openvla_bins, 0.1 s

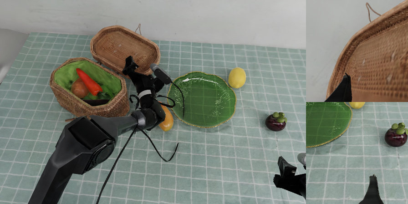R 334 145 562, 7 -35 93, 100 6 -5, 56. L -49 -124 850, -22 -76 60, 58 40 72, 99. Camera 739, 0 -57 -82

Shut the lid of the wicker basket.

128 128 128 128 128 128 146 129 123 124 130 135 120 254
